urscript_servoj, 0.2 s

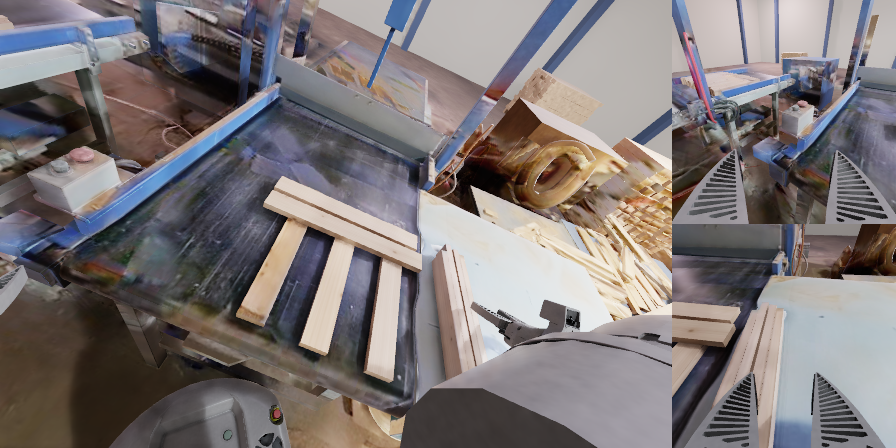R joints -105 -1 74 -122 31 -43 36, 140 -704 94, 67 -36 -65, -47 -88 0, 74. L joints 128 -3 -8 -164 -5 17 -7, 350 253 194, 93 -2 -38, -2 -100 0, 119. Base. Head -29 51. Camera 68 -4 613, 54 -48 -69, -35 -87 33
servoj([-1.8399, -0.0220, 1.2970, -2.1369, 0.5416, -0.7425, 0.6206]) # right
rq_move(97) # right
servoj([2.2419, -0.0562, -0.1454, -2.8561, -0.0895, 0.3004, -0.1206]) # left
rq_move(2) # left
set_base([0.000, 0.000, 0.0000])
set_head([-0.5003, 0.8856])

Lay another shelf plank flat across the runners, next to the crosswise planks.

servoj([-1.8378, -0.0209, 1.3010, -2.1366, 0.5435, -0.7471, 0.6150]) # right
rq_move(96) # right
set_base([0.000, 0.000, 0.0004])
set_head([-0.5003, 0.8844])
